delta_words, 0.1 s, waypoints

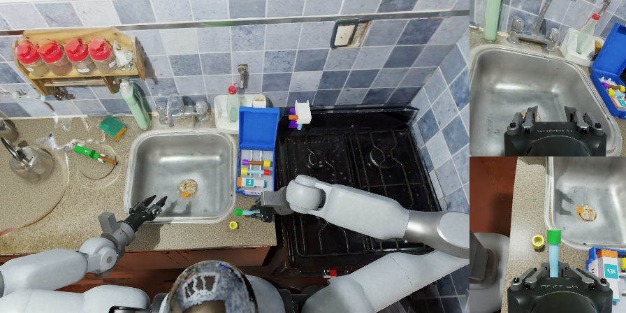R 33 1060 291, -47 88 8, -2 -10 99, 16. L -288 1049 347, 38 54 75, 91 -36 -20, 48. Camera 1143, -2 90 43, 100 2 0

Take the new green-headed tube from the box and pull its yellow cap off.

R right 13 away 12 tipnear 1 ccw 4 tipright 12 close 16 L left 50 up 1 away 32 tipnear 7 ccw 10 tipright 1 close 1
